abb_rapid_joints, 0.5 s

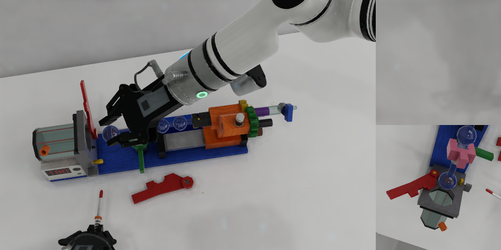R joints 91 88 2 50 2 42 69, 396 122 236, 0 73 -69, -93 -25 -26, 25. L joints 34 -129 -64 -119 175 -57 -171, 295 185 68, 60 -9 -79, 15 99 0, 8. Camera 110 55 785, 45 -7 -89, -15 -99 0
T_ROB_R: MoveAbsJ [91.4,88.5,1.6,49.8,2.0,42.4,68.9], vmax, fine, tool0;
T_ROB_R: g_MoveTo 25.2;
T_ROB_L: MoveAbsJ [33.5,-128.6,-63.8,-119.2,175.0,-57.0,-170.9], vmax, fine, tool0;
T_ROB_L: g_MoveTo 7.8;

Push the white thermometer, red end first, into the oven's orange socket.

T_ROB_R: MoveAbsJ [91.4,88.5,1.6,49.7,2.0,42.4,68.9], vmax, fine, tool0;
T_ROB_R: g_MoveTo 25.6;
T_ROB_L: MoveAbsJ [-5.7,-125.7,-88.3,-127.7,168.5,-106.2,-183.1], vmax, fine, tool0;
T_ROB_L: g_MoveTo 0.0;
